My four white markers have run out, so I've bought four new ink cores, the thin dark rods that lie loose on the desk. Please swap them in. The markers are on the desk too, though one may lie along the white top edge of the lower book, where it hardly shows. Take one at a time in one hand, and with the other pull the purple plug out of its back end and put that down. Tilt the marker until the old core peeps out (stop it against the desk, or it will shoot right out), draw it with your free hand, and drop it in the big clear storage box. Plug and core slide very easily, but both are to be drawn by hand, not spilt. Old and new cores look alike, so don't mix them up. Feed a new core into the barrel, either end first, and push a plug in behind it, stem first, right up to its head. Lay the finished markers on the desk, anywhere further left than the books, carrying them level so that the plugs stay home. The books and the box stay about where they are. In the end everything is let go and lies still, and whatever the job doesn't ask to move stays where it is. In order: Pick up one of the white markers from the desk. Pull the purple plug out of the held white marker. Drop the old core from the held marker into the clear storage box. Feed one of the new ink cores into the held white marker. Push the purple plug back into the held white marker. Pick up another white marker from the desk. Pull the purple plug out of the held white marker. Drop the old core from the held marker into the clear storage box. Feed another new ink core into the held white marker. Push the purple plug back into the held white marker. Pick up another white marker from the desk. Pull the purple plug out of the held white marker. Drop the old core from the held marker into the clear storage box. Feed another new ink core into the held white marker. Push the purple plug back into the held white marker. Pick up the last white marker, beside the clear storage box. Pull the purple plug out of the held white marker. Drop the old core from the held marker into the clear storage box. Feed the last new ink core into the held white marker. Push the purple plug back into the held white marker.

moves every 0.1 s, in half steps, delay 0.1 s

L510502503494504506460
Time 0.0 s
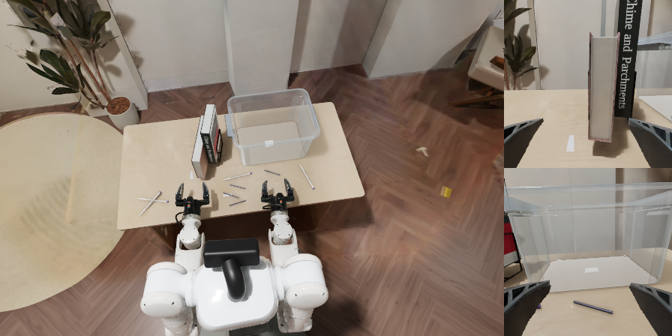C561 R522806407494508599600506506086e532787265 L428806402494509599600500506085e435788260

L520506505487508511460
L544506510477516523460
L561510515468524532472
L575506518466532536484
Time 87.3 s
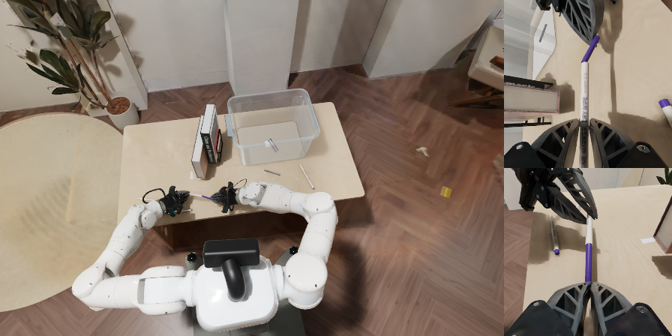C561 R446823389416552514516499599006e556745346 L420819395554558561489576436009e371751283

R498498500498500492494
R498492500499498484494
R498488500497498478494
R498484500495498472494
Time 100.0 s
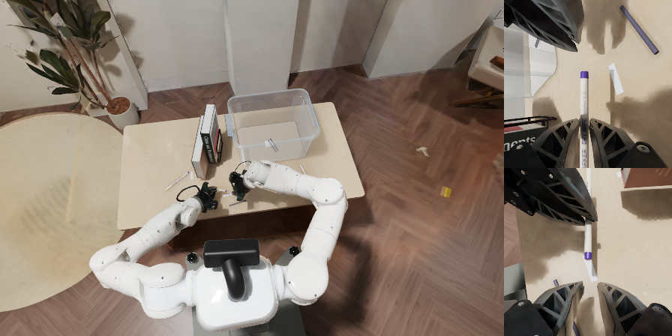C561 R472818396451587509518500598021e560725349 L452819401539563568488576436009e377755301

L502494502
L502494502
L500496504
L500496504
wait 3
R494500502
R486500503
R476500505
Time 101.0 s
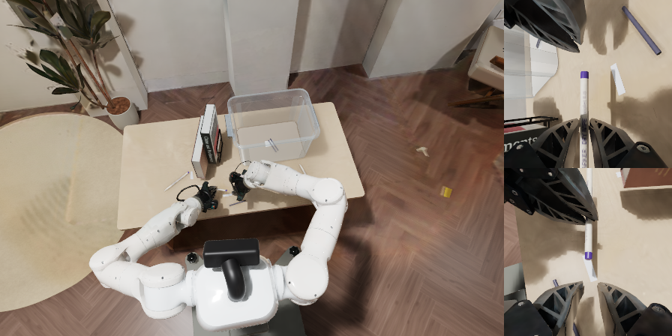C561 R471818397451587509518499598021e559726350 L452819401539562568488577437009e377755301

R468500504
R470500504
R476500503
R482500503
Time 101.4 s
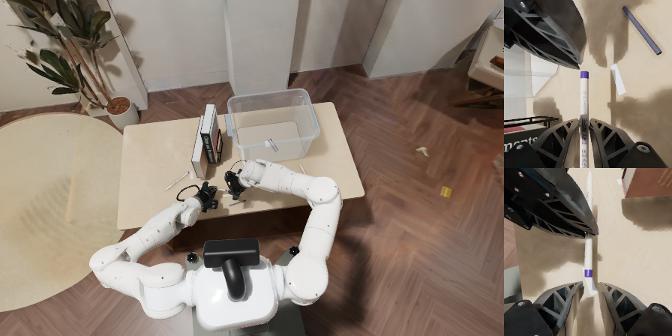C561 R466818398451587509517500598021e556726351 L452819401539562568488577437009e377755301

R486500501
R492500500
R496500500
R496500500500500502479
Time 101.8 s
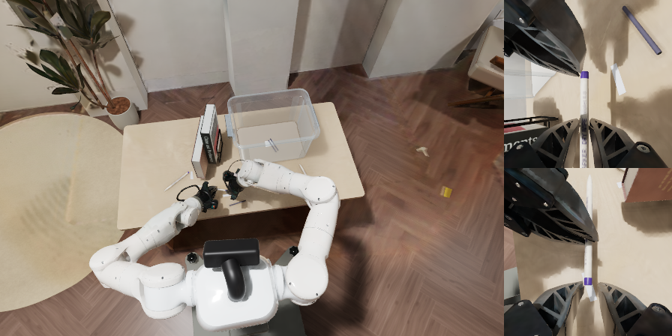C561 R465818398451587509517499598021e555726351 L452819401539562568488577437009e377755301

R496500500500500502479
R498500500500500500491
hold
hold
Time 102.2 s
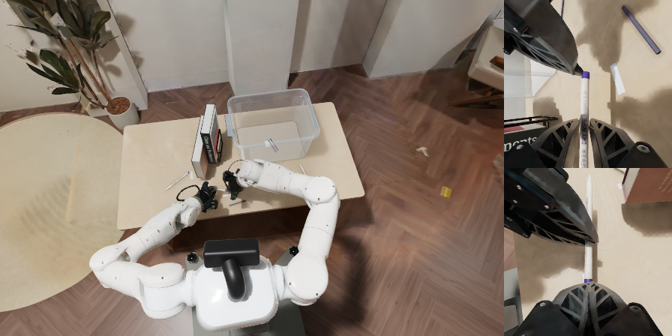C561 R465818398451587509517500598000e555727351 L452819401539562568488576437009e377755301

hold
R498500500500500500521
R498500500500500500521
R500502500500500500515
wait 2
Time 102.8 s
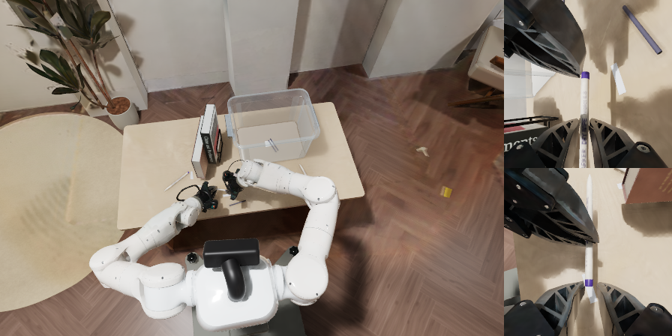C561 R465818398451587509517500598020e555727351 L452819401539562568488577437009e377755301

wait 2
R502500500
R504500498
R514500497
R520500497
R520500499
R518498497
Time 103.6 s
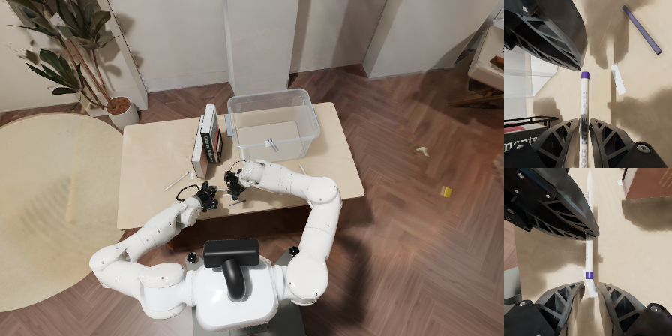C561 R467818397451587509518500598020e557726351 L452819401539562568488577437009e377755301

R512498497
R512498499
R514498499
R516500499
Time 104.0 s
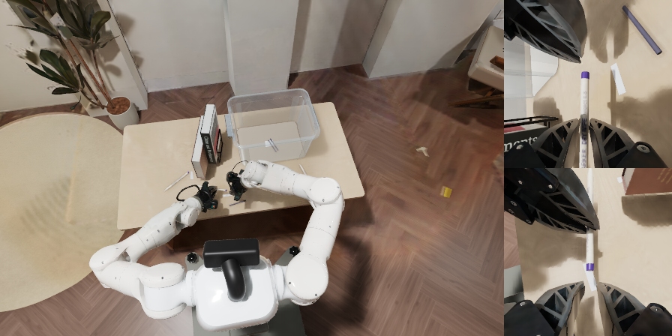C561 R469818397451587509517500598020e558726350 L452819401539562568488577437009e377755301

R508500498
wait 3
R494498502
R484500505500498502500
R474500507
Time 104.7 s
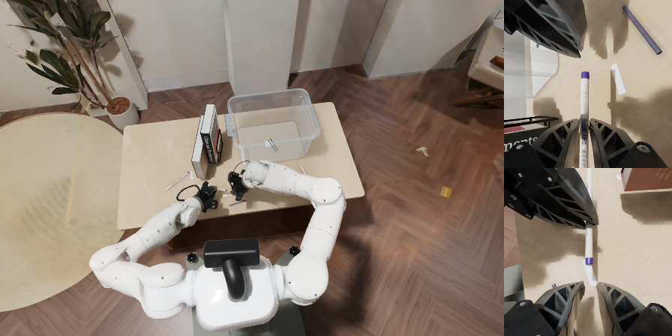C561 R469818397450586509517500599020e558726350 L452819401539562568488577437009e377755301

R472500505
R476500503
R482500501
R490500499
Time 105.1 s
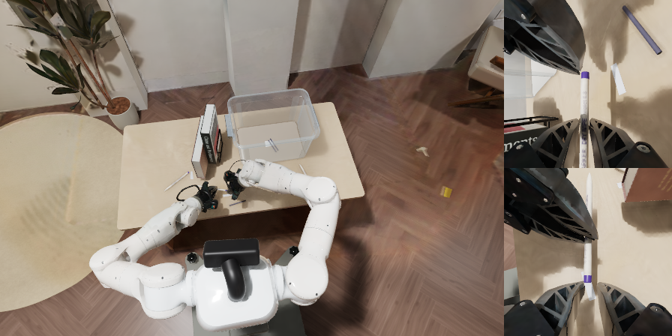C561 R465818398450586509517500599020e555727351 L452819401539562568488577437009e377755301

R496500500
R498500500500500500480
R498498500500500500480
R498500500498500500491
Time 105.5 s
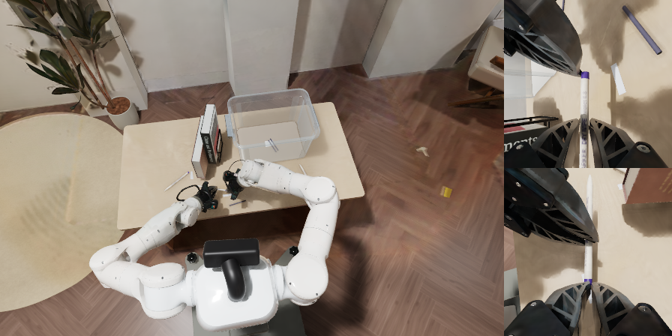C561 R465818398450586509516500599000e554727351 L452819401539562568488576436009e377755301

hold
hold
hold
hold
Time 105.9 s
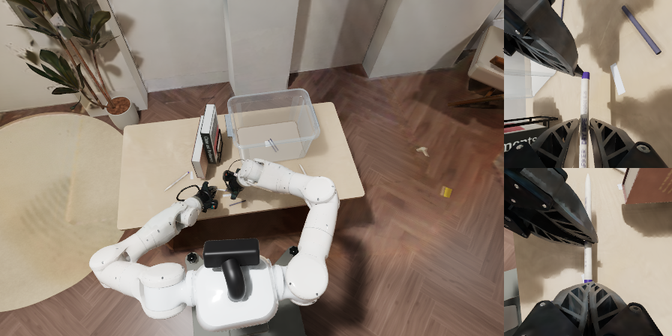C561 R465818398450586508517500599000e554727352 L452819401539562568488576437009e377755301

R500500500500500500521
R500500500500500500521
R500500500500500500515
hold
hold
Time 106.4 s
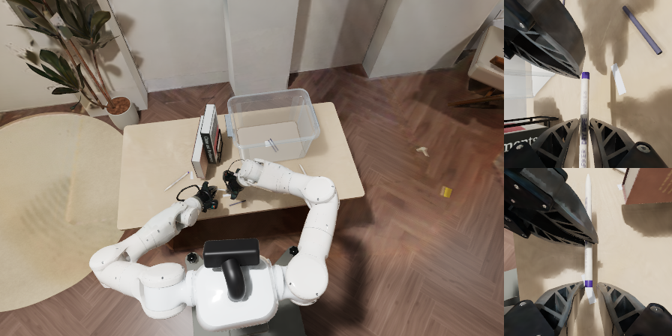C561 R465818398450586508517500599020e554727352 L452819401539562568488577437009e377755301

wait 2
R502500500
R504500498
R514500497
R520500499
R522500501
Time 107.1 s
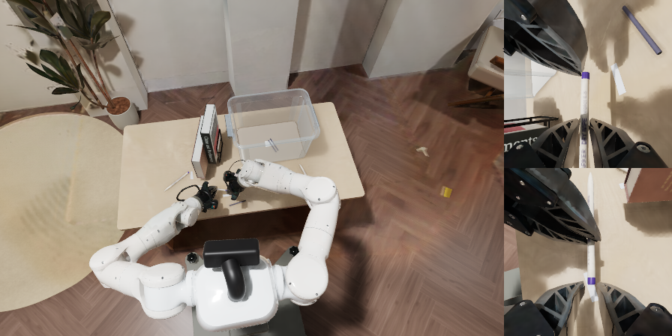C561 R466818397450586508516501599020e555727351 L452819401539562568488577437009e377755301

R518498499
R514498501
R512498501
R514500501
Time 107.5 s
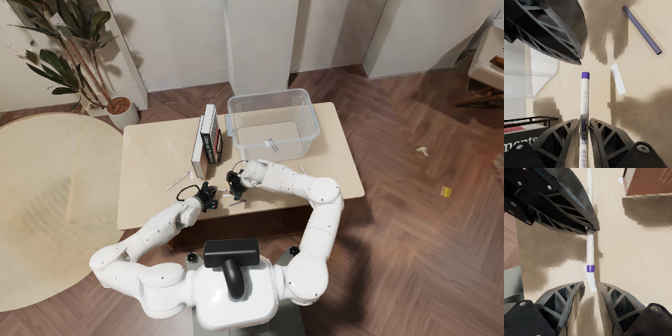C561 R469818397450586508517500599020e558726350 L452819401539562568488577437009e377755301

R516500501
R510498501
R504498502
R504498502
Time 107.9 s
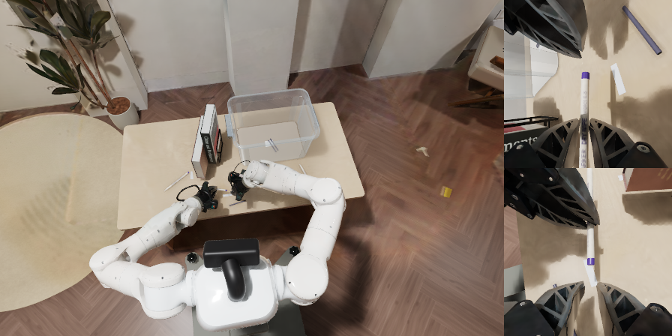C561 R470818397450586508516500599020e559726350 L452819401539562568488577437009e377755301

R504498502
R504500502
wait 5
R490500503
R482500505502498504500
R474500505
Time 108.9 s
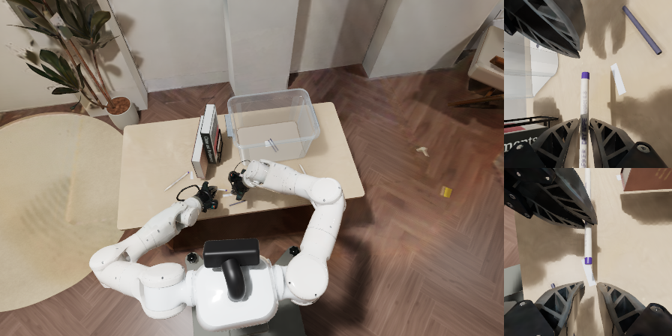C561 R470818398450586509516500599020e558726350 L452819401539562568488577437009e377755301

R472504505
R474500503
R482500499
R490500499
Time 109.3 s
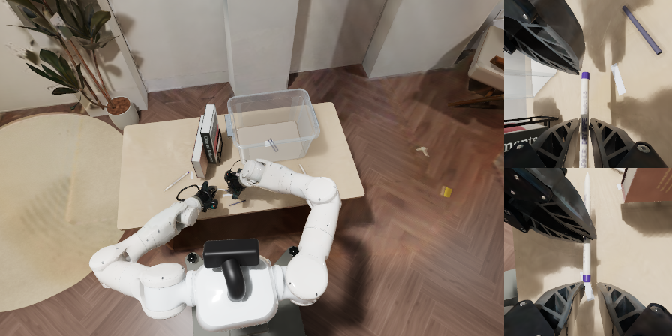C561 R465818399449585509516499599020e555727351 L452819401539562568488577437009e377755301

R494500498
R496500498500500502480
R496500500500500502480
R496500500498500500491
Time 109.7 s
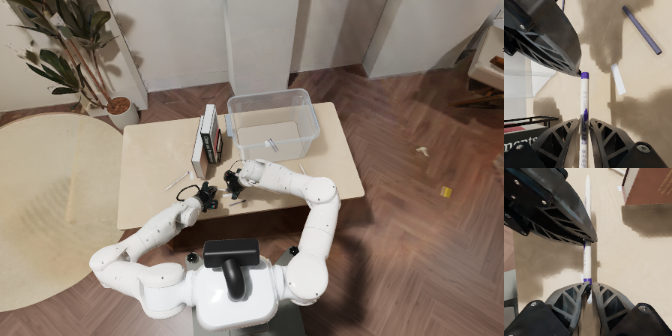C561 R465818398448585509515499599000e555727351 L452819401539562568488576437009e377755301

hold
hold
hold
hold
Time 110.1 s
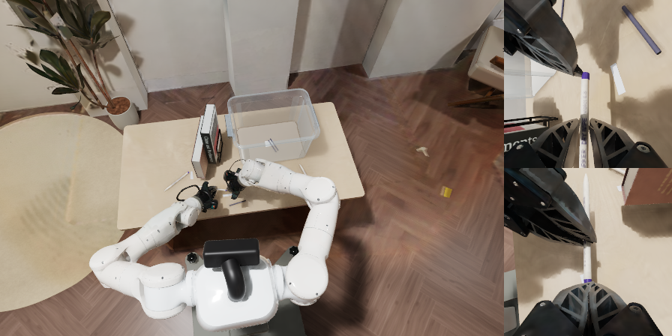C561 R465818399448585508516500599000e555727351 L452819401539562568488576437009e377755301

R498500498500500502521
R500500498500500500521
R502502500500500500515
hold
hold
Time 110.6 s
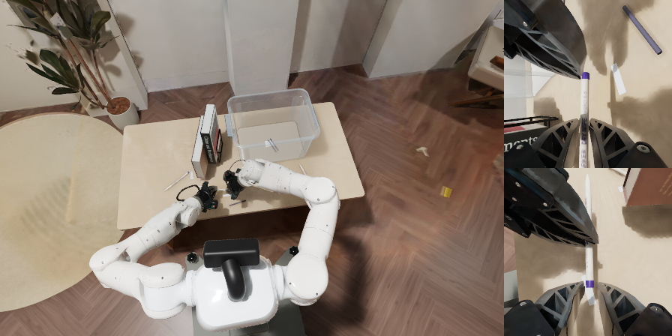C561 R464818399448585508515500599020e555727351 L452819401539562568488577437009e377755301

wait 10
R498502500500498502500
R498506500500496504500
R498508502502496504500
R496508502502496504500
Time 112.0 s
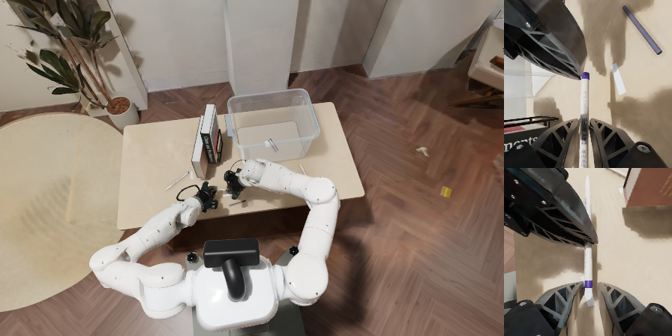C561 R464819399446584508513500599020e555728351 L452819401539562568488577437009e377755301

R496506500
hold
R496500498500498500480
R496498498500498500480
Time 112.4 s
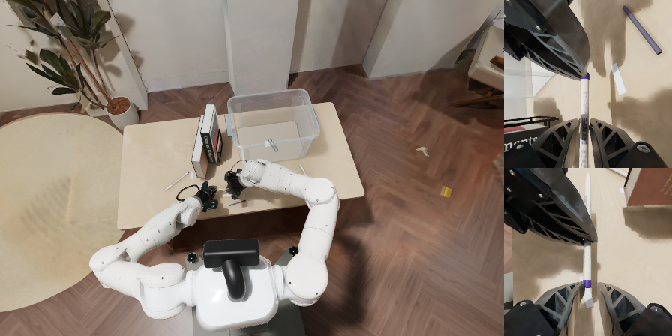C561 R464820399445583507513500599008e555729351 L452819401539562568488577437009e377755301

R496498500500498500491
R496498500500498500494
R496498500500500500494
R498498500500500500494
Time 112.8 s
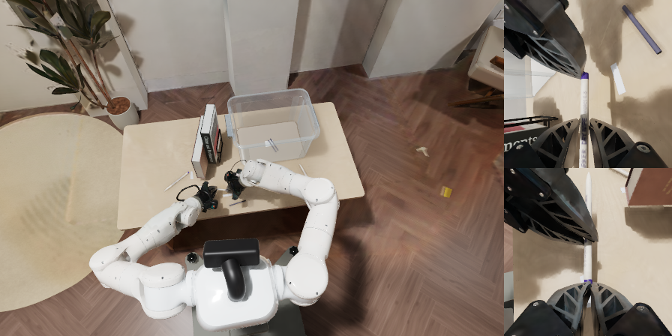C561 R464820399446584507512500599006e555729351 L452819401539562568488577437009e377755301

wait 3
R506498498
R514500497
R532502496
R548504495
R556506495
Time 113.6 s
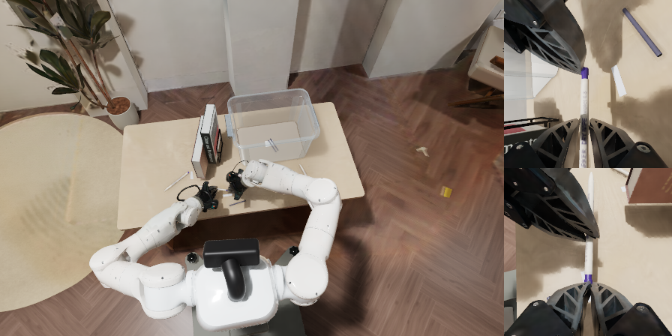C561 R469820398445583507512500599006e558728350 L452818401539562568488577437009e377755301

R554506495
R556516501498504498494 L498506500
R558526505498506494494 L498510500500500504491
R555544511498508492494 L502528498501504512491
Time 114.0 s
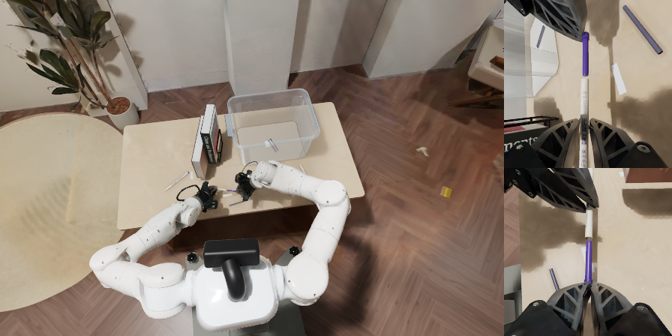C561 R478822398446584507513500599006e563728348 L452819401538562568488576437009e377755301

R551554513499510490494 L504540498503506520491
R538550508498506492494 L504532496503504528491
R522540501 L506516498504504532491
R512526499 L512500499506504534491
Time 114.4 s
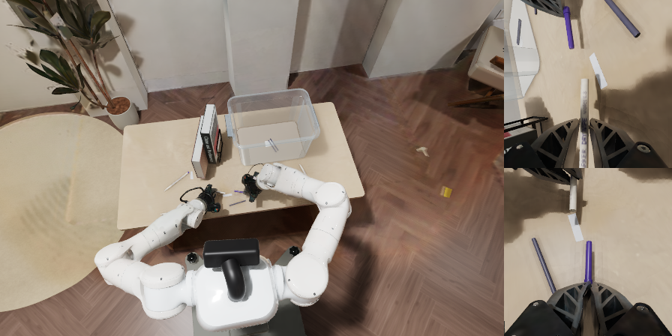C561 R485830400450586509516499599006e563730347 L452826401527567569471574439009e380757305

R510518499 L512496497506502536491
R506510498 L514494499505502526491
R506508498 L512494499503502518491
R506506498500502498515 L504496498503500510491
